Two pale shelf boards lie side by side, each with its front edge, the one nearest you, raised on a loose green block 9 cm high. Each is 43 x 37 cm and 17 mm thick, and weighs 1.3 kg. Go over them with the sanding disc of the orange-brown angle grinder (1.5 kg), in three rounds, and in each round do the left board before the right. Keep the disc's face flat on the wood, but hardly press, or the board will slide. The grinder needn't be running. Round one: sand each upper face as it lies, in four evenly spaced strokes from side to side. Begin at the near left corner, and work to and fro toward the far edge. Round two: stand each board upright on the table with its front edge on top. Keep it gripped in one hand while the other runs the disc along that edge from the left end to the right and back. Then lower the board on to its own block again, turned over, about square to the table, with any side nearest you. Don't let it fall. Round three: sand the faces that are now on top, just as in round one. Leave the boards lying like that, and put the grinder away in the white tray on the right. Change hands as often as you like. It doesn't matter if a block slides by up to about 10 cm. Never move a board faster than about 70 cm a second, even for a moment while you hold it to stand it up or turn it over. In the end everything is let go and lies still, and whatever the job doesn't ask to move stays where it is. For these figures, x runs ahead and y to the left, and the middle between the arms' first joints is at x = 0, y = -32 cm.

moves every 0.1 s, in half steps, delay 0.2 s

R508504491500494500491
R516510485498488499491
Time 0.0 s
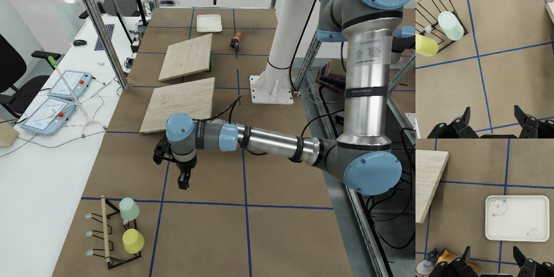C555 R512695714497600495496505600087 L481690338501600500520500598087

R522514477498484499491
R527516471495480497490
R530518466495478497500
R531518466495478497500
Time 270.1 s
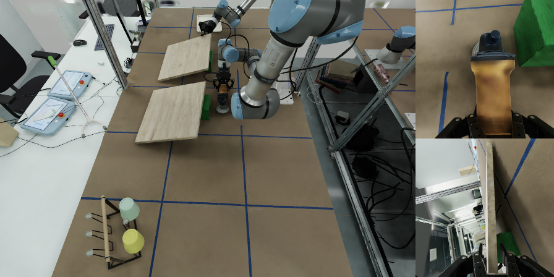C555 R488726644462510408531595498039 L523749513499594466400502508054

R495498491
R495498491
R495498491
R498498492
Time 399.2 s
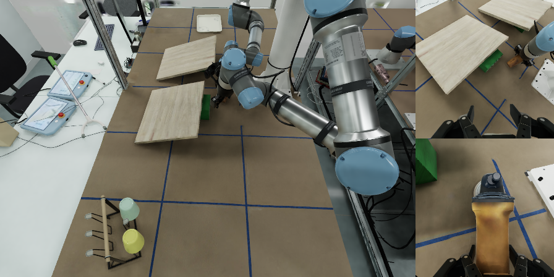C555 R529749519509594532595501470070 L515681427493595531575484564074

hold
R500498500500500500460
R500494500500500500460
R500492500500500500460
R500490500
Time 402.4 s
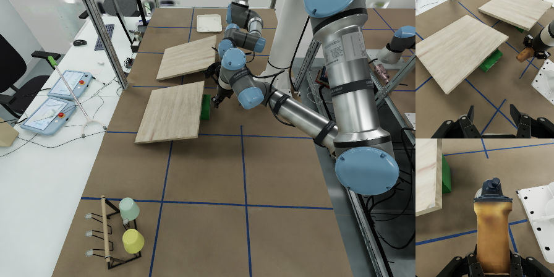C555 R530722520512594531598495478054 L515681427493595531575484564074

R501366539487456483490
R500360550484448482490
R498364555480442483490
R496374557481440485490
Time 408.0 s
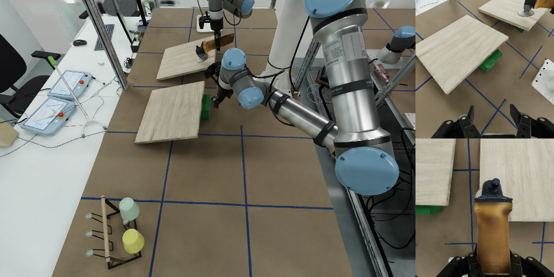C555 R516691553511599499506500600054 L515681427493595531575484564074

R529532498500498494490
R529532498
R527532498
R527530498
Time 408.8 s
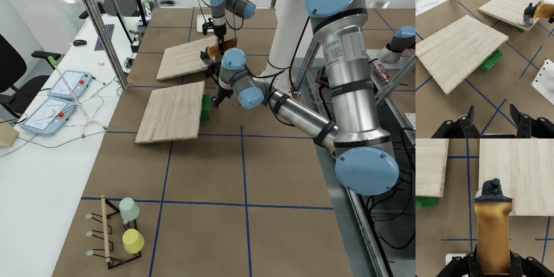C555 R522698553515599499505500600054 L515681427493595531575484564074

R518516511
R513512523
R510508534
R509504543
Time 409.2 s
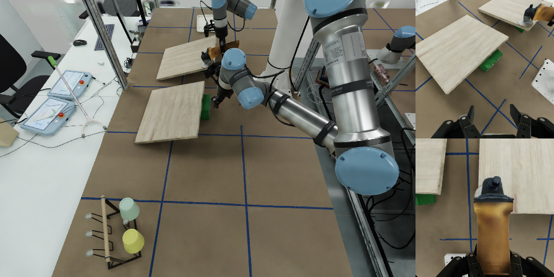C555 R524700553515599499505500600054 L515681427493595531575484564074

R507502546
R504500549
R504500549
R505500551
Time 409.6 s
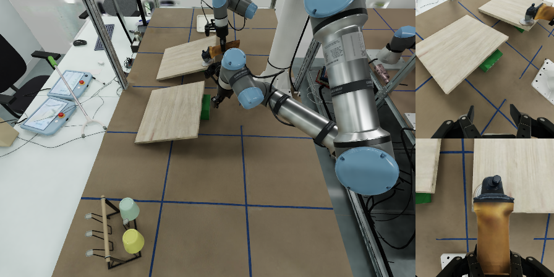C555 R525701558515599500505500600054 L515681427493595531575484564074

R504500543
R504500543
R504500543
R505500544
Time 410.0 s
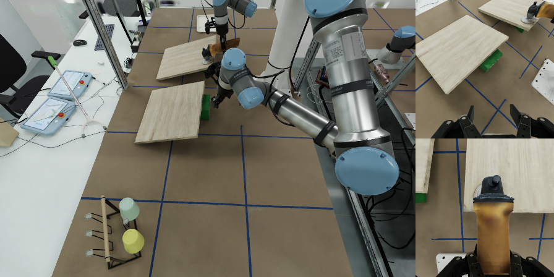C555 R525701564515599500505500600054 L515681427493595531575484564074

R504500547
R504500549
R504500549
R505500551
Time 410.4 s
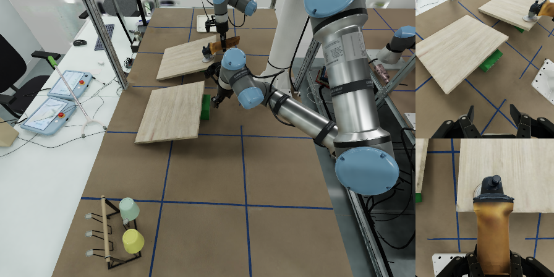C555 R526701569515599500505500600054 L515681427493595531575484564074

R505500551
R504500543
R504500543
R504500543
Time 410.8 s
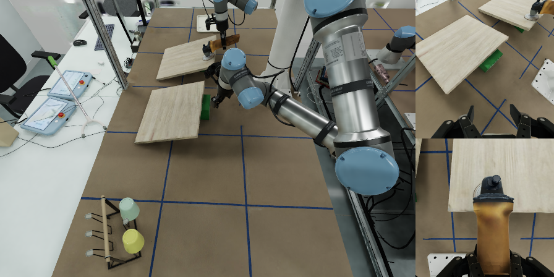C555 R526701575515599500505500600054 L515681427493595531575484564074

R505500544499500498490
R506498546
R504498549
R504500549
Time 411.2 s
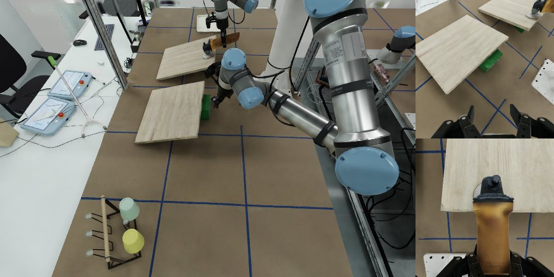C555 R527701580515599499505500600054 L515681427493595531575484564074

R504500549
R504500549
R504500543
R504500543
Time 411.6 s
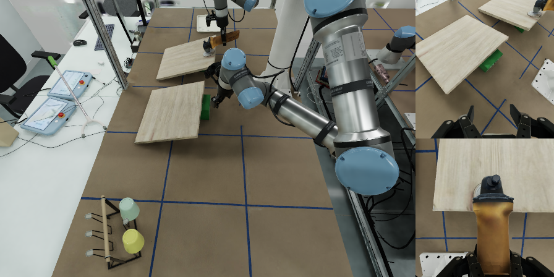C555 R527701586516599499505500600054 L515681427493595531575484564074

R504500543
R505500544
R504500547
R504500549
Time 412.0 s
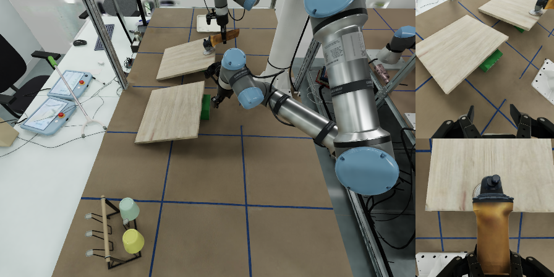C555 R527701591516599499505500600054 L515681427493595531575484564074

R504500549
R505498551
R505498551
R504498543
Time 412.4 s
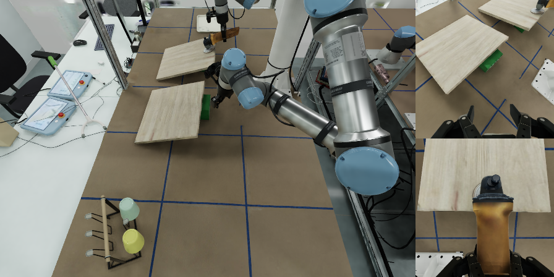C555 R528701597516599499505500600054 L515681427493595531575484564074

R504500541
R504500543
R505500544
R504500547
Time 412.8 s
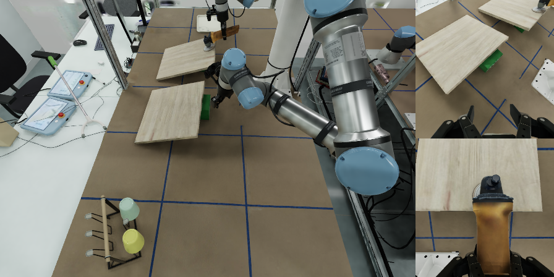C555 R528701602516599499505500600054 L515681427493595531575484564074

R504500549
R504500549
R505500551
R505500551
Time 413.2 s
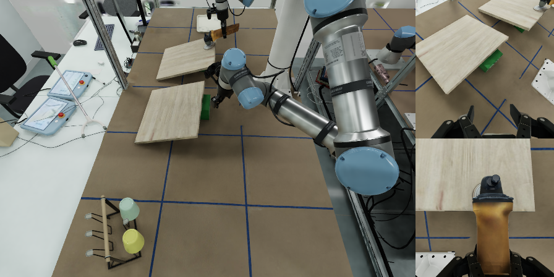C555 R528701608516599499505500600054 L515681427493595531575484564074

R504500543
R504500543
R504500543
R505500544
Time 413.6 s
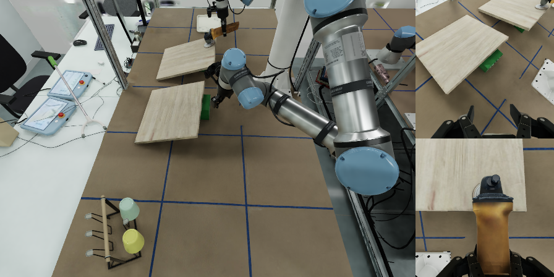C555 R529701614516599499505500600054 L515681427493595531575484564074

R506500546
R506500548501500498490
R505500551
R505500551
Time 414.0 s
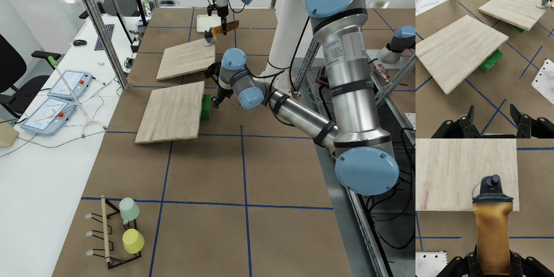C555 R529701619516599499505500600054 L515681427493595531575484564074

R505500551
R504500543
R493504531
R481506520
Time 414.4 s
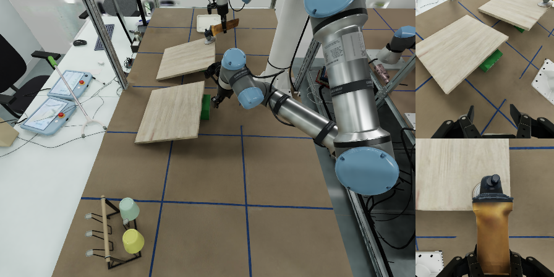C555 R529701625517599500505500600054 L515681427493595531575484564074

R468510512
R461514508
R456514505
R453516504
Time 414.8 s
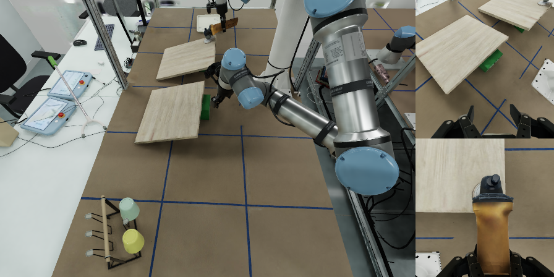C555 R527702627517599499505500600054 L515681427493595531575484564074

R461512503
R461514503
R461514503
R457514504
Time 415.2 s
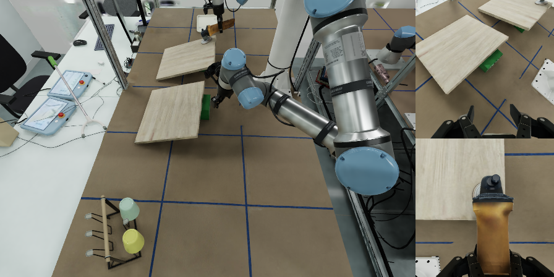C555 R522703628517599499505500600054 L515681427493595531575484564074

R455514503
R453514504
R453514504
R461512503
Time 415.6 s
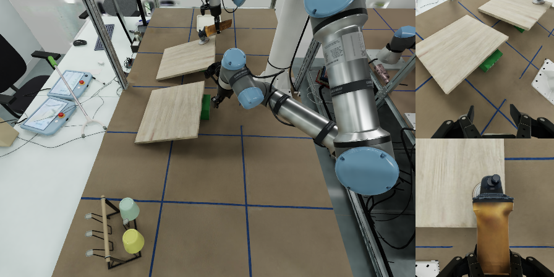C555 R517705628517599499505500600054 L515681427493595531575484564074

R461512503
R459514504
R457514502
R455514503
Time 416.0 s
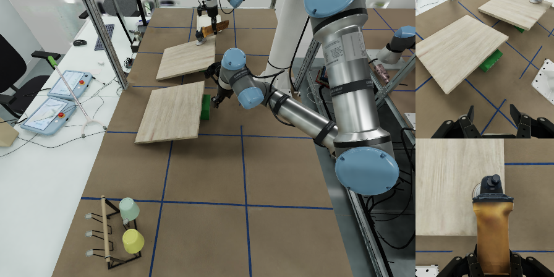C555 R512706628517599500505500600054 L515681427493595531575484564074

R452514502
R452514502
R461512501
R472510490
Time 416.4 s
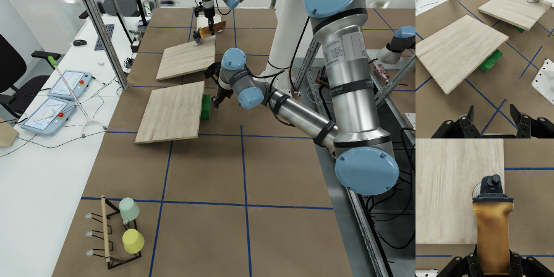C555 R506708629517599500505500600054 L515681427493595531575484564074

R480506477
R490504466
R493502456
R496502453
